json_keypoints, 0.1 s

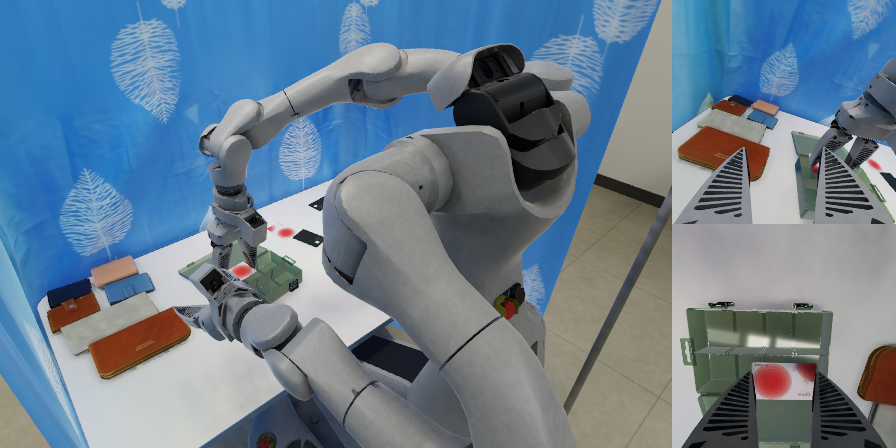R 461 169 66, 11 2 -99, -16 99 0, 79. L 350 298 159, 92 0 -40, 13 -95 29, 94. Camera -309 504 756, 63 -53 -56, -64 -77 0
{"right": {"points": [448.0, 166.5, 185.0, 468.4, 119.8, 65.6, 452.8, 217.8, 65.8]}, "left": {"points": [240.0, 298.3, 206.4, 357.2, 244.4, 175.2, 342.9, 352.0, 141.9]}}

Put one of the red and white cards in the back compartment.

{"right": {"points": [448.2, 167.6, 176.6, 468.2, 124.0, 57.1, 453.4, 216.2, 57.5]}, "left": {"points": [240.0, 298.3, 206.3, 357.3, 243.5, 175.4, 342.8, 352.6, 141.6]}}
